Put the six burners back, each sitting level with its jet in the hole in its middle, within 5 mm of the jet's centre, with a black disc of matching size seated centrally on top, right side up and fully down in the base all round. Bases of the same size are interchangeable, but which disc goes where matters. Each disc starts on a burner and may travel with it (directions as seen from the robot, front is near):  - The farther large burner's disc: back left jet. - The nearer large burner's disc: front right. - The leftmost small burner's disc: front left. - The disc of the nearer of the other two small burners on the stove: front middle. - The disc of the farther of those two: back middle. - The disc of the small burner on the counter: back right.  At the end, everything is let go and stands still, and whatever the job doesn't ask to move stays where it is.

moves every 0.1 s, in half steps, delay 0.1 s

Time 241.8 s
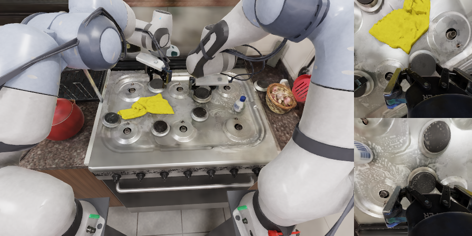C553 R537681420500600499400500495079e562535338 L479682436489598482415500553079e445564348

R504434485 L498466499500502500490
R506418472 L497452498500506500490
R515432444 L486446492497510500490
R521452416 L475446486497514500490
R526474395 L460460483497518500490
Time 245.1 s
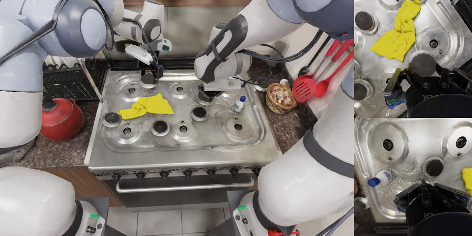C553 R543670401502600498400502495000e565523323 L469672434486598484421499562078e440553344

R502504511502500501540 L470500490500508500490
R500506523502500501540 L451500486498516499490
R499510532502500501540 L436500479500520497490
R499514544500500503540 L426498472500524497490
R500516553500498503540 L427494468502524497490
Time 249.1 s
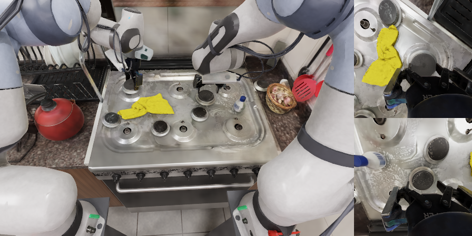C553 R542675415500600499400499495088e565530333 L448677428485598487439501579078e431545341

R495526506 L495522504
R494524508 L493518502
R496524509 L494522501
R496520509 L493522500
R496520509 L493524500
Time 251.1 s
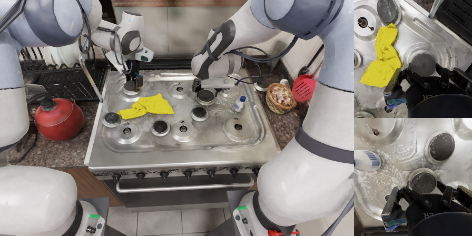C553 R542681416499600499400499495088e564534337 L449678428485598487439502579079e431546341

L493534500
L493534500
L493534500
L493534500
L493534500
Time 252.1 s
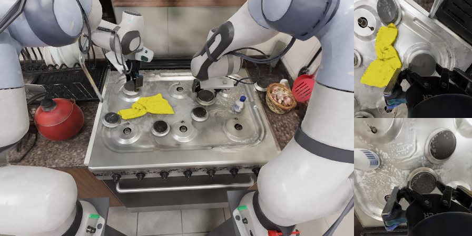C553 R542682416500600500400500495079e563534337 L449678428485598487439501579079e431546341

R500498497500498500460 L493502502501498508490
R502478497500498500460 L493498502501498508490
R502458497500498500460 L493492502500498507490
R505436484 L493488502500500507490
R507416470 L493486502500500507490
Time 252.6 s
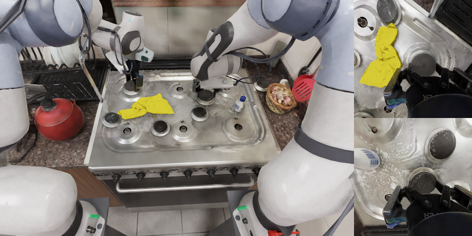C553 R541680417500600500400500495079e563533336 L449678428485598487439501579079e431546341

R514424441 L493486502500500507490
R520440413 L493486502500500507490
R524462391 L493486502500500507490
R526476382 L493486502500500507490
R528482386 L493488502500500507490
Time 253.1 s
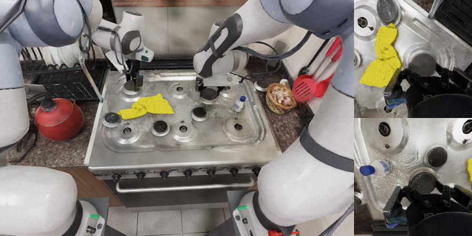C553 R544672406501600499400501494079e565526327 L448677428484598487439501579079e431546341

R531484391 L494490501
R541482398 L496494499
R549480404 L496496499
R561480411 L497498498
R569478417 L497498498
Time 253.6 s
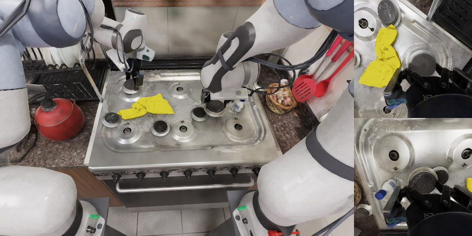C553 R551673389502600498400501495079e568520318 L448676428481597487439499579079e433546341

R576478425
R579480432
R556480452
R552482457
R546482462
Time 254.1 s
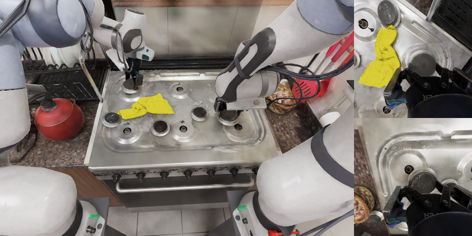C553 R563672379502600498400502494079e571517310 L448676429481597487439499579078e433546341

R545484464
R534484471
R529486474
R525486476
R524488478
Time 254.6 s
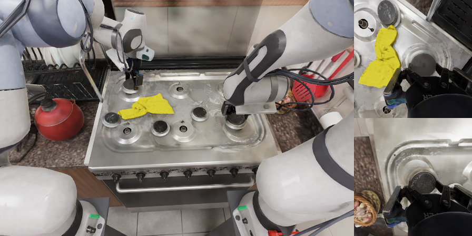C553 R570673375502600498400501494079e573516308 L448676429481597487439499579078e433546341

R524488478
R523488480
R516486485
R512490487
R511494488
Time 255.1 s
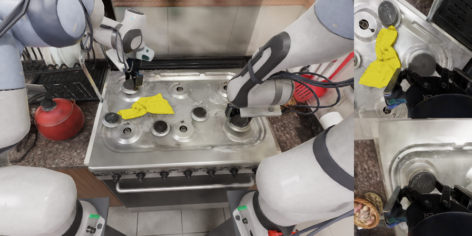C553 R573673373501600498400501494079e574516307 L448676428481597487439499579078e433546341

R511498488
R508498489
R507496490
R506494492
R505494494
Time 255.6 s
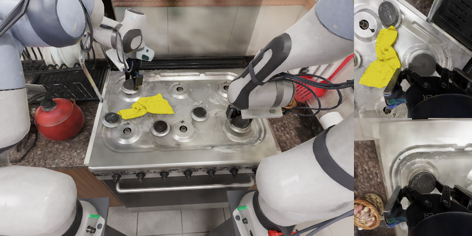C553 R573674372501600498400501494079e574516307 L448676428481597487439499579078e433546341

R506494495
R506494495
R505494494
R502492494
R498492496
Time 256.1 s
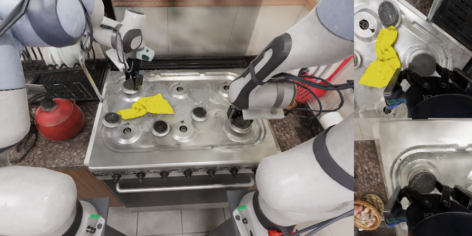C553 R575674372500600499400500494079e574516307 L448676428481597487439499579078e433546341

R496492499
R494494501
R497496500
hold
hold
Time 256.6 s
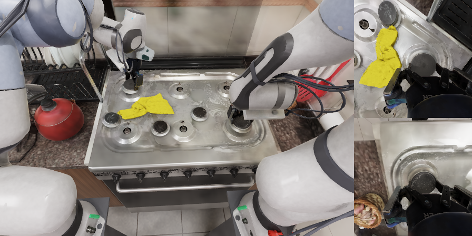C553 R574673372500600500400500494079e574515305 L448676428481597487439499579078e432546341

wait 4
R498512499 L497508500
R498520499 L494514498
R500528500 L494520498
R499534502 L496524499
R499536504 L497524500
R499536504 L497524500
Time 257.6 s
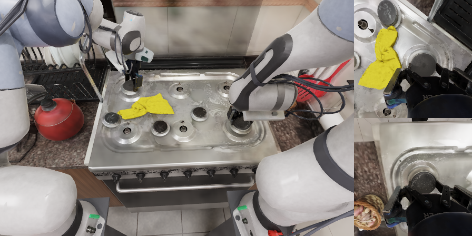C553 R574675371500600500400500494079e574516307 L447678427482597487439499579078e432546341

R501534506 L499522502
R500530507 L498520503
R501524508 L496518505
R501522508 L496516505
R500522507 L496516505
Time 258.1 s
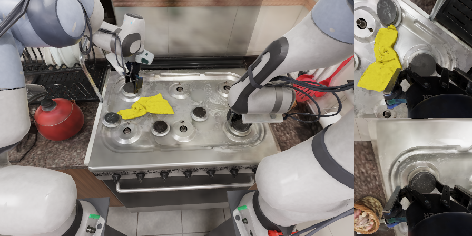C553 R574677371500600500400500494079e574517310 L447680426482598487439500579078e432546341

R500524507 L495514506
R500526507 L497514508
R500524507 L495514506
R501524506 L495516506
R501522506 L495516506
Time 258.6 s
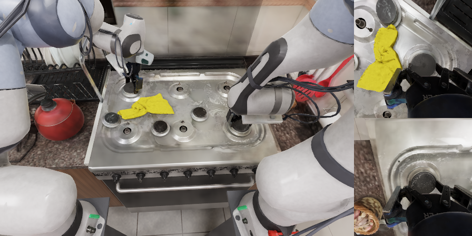C553 R574678371500600500400500494079e574517311 L447680426482598487439500579078e432547341

R501522506 L495516506
R501522506 L495516506
R501522506 L495516506
R501522506 L495514506
R501520506 L495512506
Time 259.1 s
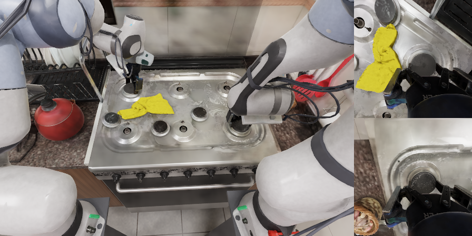C553 R574678371500600500400500494079e574518312 L447681426482598487439499580078e432547342

R501520506 L496512505
R501518506 L496512505
R499518504 L496512505
R499514504 L496512505
R500510503 L496510505
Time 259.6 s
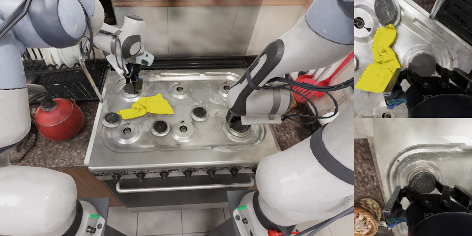C553 R574680371500600500400500494079e574518313 L447681427482598487440499580078e432547342

R499504502 L498510503
R500504500 L499510502
R500504500 L499510502
R500504500 L500510500
R500504500 L500510500
R500504500 L500510500
R500504500 L500510500
R500504500 L500510500
R500504500 L500510500
R500504500 L500510500
R500504500498502499514 L500510500500498500514
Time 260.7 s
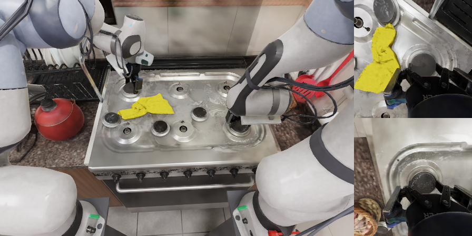C553 R574680372500600500400500494079e574519315 L447681427482598487439499579079e432548342

R500504500498502499509 L500510500500498500510
R500504500498502499509 L500510500500498500510
R500504500498502499505 L502508501500498500507
R500500500500500500500 L500500500
R500500500
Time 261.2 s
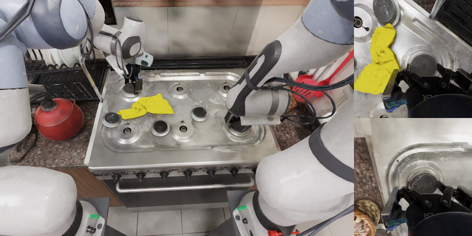C553 R574682371500600499400500494088e574519316 L446682427482597487439499579088e432548342

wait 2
R500478497500502500500 L500478500
R500456497 L500454500500502500500
R496430499500512500500 L498428496500504500500
R490404500500522500500 L499402492501508498500
R467404510503532500500 L492396464500512497500
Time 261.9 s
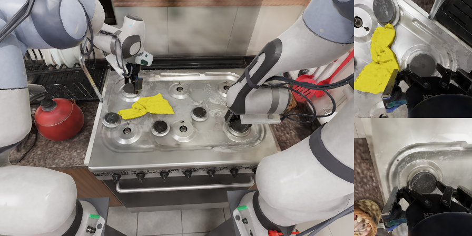C553 R574679372500600498400500498088e573518313 L446680428481597487438499579088e432546341

R445414516503536500500 L486400435500516497500
R426438519503538500500 L480422403498518496500
R415462524501540498500 L477442380498520493500
R414476525500542497500 L476456372499520492500
R416484529498544499500 L476462372500522493500
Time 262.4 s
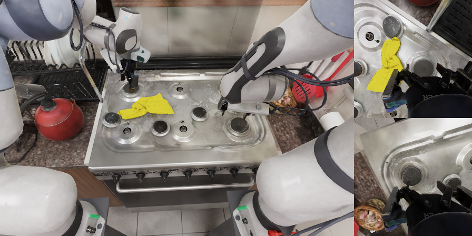C553 R561669377499600500403499523088e571515305 L443672419481597488444499583088e430538334

R420490533498544499500 L476464372500522493500
R422494537497544498500 L476462375502522494500
R422496537498544496500 L475460376502522494500
R421496538498542496500 L474460378502522494500
R425498536498538496500 L473462382504520495500
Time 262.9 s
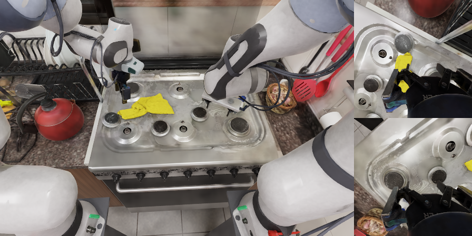C553 R546668383499600501414498550088e568517309 L438672401482598489452501588088e428529324

R436498532498532496500 L476464392502518497500
R448498529498524496500 L479466404502516497500
R470496520498516496500 L487466430502512497500
R478496516498510496500 L489472442504510498500
R483498512498508496500 L488476449504510498500
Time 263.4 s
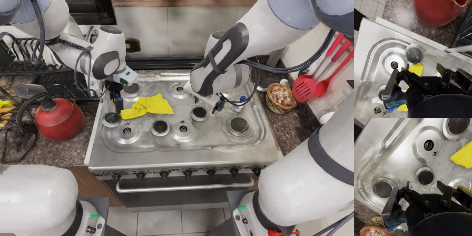C553 R535670388498600500422499563088e564519315 L435672389483598490457502590088e427523316

R483498510501508496500 L489480452504510498500
R484496508501508496500 L488480453502510497500
R485496506501506496500 L487476458502508497500
R490498507 L489478464503508500500
R495502506 L492482471503506500500
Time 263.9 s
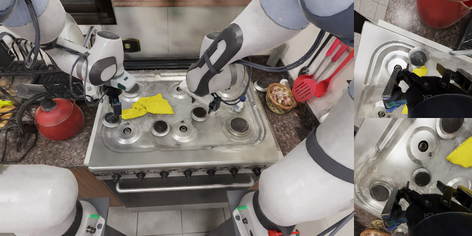C553 R532671389498600500425499566088e563521318 L434674384483598490458502591088e427522315

R501506506 L494486475503506500500
R502504504 L494486478503506500500
R502500507 L494484478
R502494507 L494482481
R502490507 L494482481
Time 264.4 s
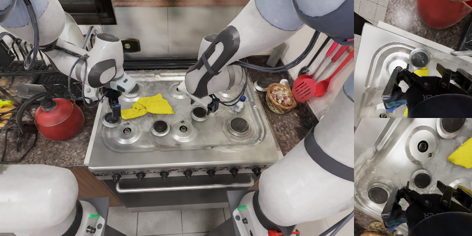C553 R531674389499600499425500567088e562522319 L434674383483598491460502592088e427522314

R502488507 L495480484
R504488505 L495480484
R504488505 L495480484
R503490502 L495480486
R504490501 L497482490
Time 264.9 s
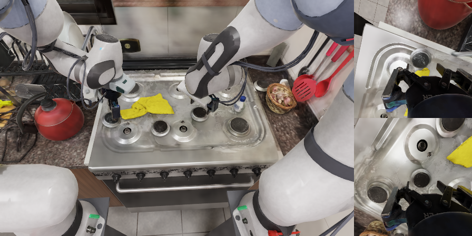C553 R531673390500600500425500567088e562522320 L434674382483598491460501592088e426521313

R504492498 L499488494
R502492497 L501494498
R502494497
R502496494 L502506504
R503498492 L502506504
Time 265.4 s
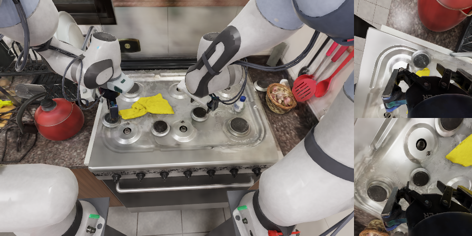C553 R531672391500600501425499567088e562522319 L433671381483598493461500592088e426520309

R504500491 L502506504
R503500492 L502506504
R504500495 L502506504
L502506504
L502506504
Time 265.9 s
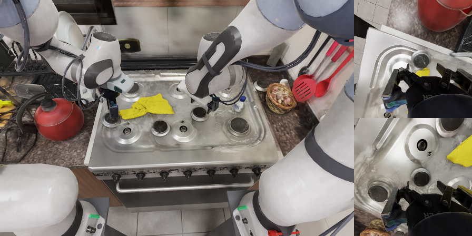C553 R532672390500600500425500567088e562521319 L433671381483598493461500592088e426520310

L502506504
L502506504
L501504506
L501502506
hold
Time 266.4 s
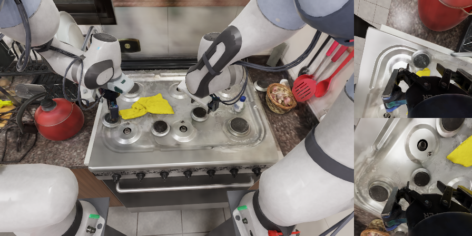C553 R532672390500600500425500567088e562521318 L434672381483598492461501592088e426520310

hold
hold
hold
hold
R500514500500500500490 L496512495498498503490
R500526500500500500490 L495522494495498506490
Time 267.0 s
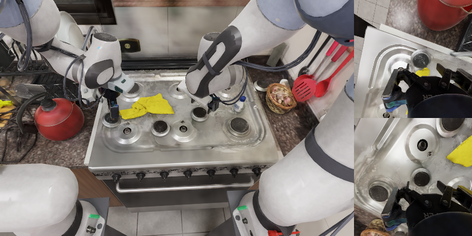C553 R532672390500600500425500567087e562521319 L434672381483598492461501592088e426521312

R500528500500500500490 L495524494495498506490
R499536502 L492528497497498508500
R496540505 L493528500498500509500
R495540506 L492524501498500509500
R494540508 L492522504501498508500
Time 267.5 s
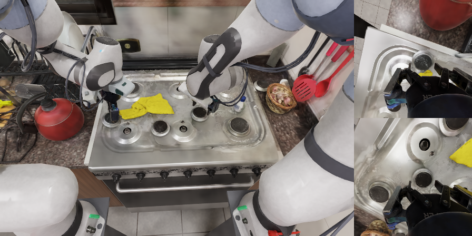C553 R533675389501600499425501567078e562522320 L433677380482598488461504592078e426522315

R492538507 L492520504502498507500
R491534508 L492516504502498507500
R491530508 L495514504502500507500
R492528511 L496514505505500506500
R492528511 L498512506505500506500
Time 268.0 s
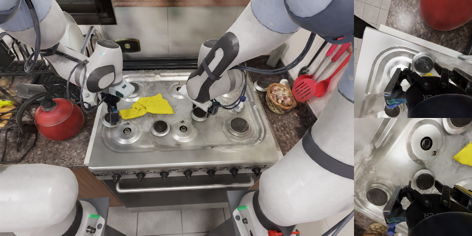C553 R533678389501600499425501567078e561524322 L432679379481597487461505592078e426524317

R492528511 L498512506505500506500
R492526511 L498510506505500506500
R492522511 L498506506506500505500
R490520513 L500504507506498505500
R490518513 L501504506506498505500
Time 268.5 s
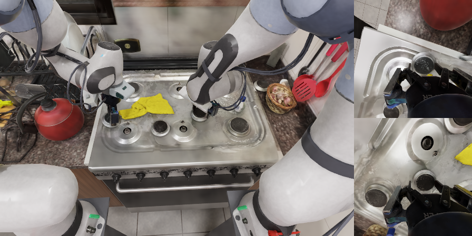C553 R533679389501600499425501567078e561524324 L432680379481597487461505592078e426525318

R492518511 L499504504504500505500
R494514508 L499502504504500505500
R498508506 L500502503
R499502504
hold
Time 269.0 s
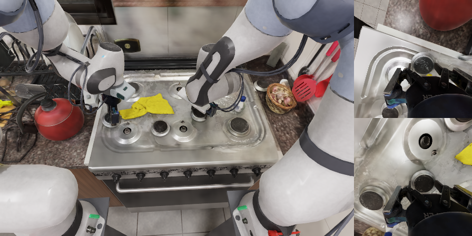C553 R532682390500600500425500567078e560526326 L432681380479597489461502592078e426525318

R500494500
R501494498
R502496497
R502496497
R502496497
R502496497
R502496497
R502496497
R502496497500500500460 L500500500500500500460
R502496497500500500460 L500500500500500500460
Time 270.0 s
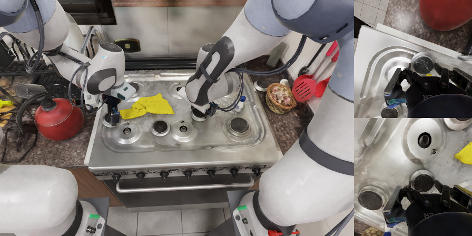C553 R532682390500600500425500567076e560526326 L431681380479597489461502592077e427525319

R502496497500500500460 L500500500500500500460
R502496494500500500460 L500502497500500500460
R502498494498500499460 L498502496500500500460
R501498496500500500460 L500502497500500500460
R501496498
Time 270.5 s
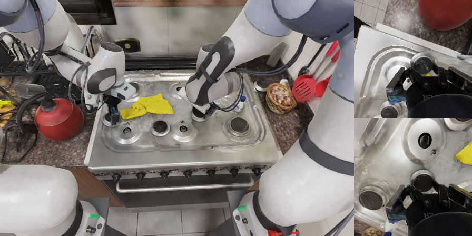C553 R532682390500600500425500567063e560526326 L432681380479597489461502592063e427525319

hold
hold
hold
hold
hold
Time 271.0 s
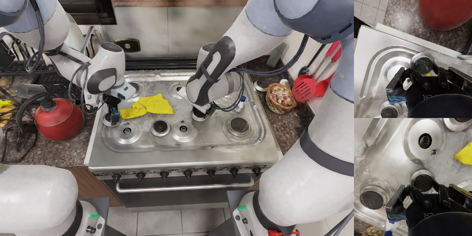C553 R532681390500600500425500567063e560525324 L432681380479597489461502592063e427525318

R500482500 L501492498
R500460500 L504480498
R492440514 L510464497501500496490
R482426527 L514448498
R466440549 L527438490504500491490
R454460568 L537430480505500486490
R443486582 L545436464505500484490
